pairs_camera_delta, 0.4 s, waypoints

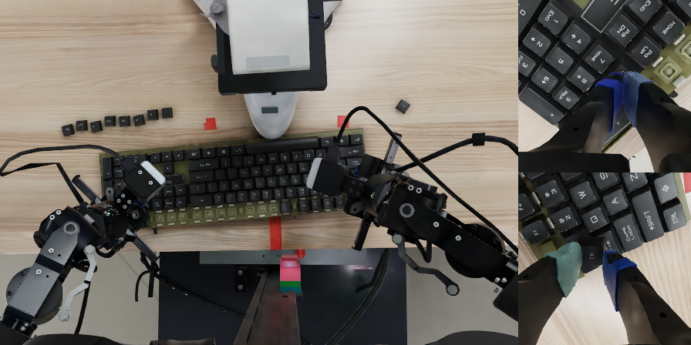R 147 14 789, -14 -15 98, 31 -94 -10, 15. L -184 53 820, 22 -13 97, 71 70 -7, 0. Camera 853, -4 -7 -100

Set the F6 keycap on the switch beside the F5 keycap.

R: position x=-74 y=+24 z=-1 rotation rx=+1.4 ry=-1.9 rz=-11.4 grip=-5 | L: position x=+0 y=+0 z=+0
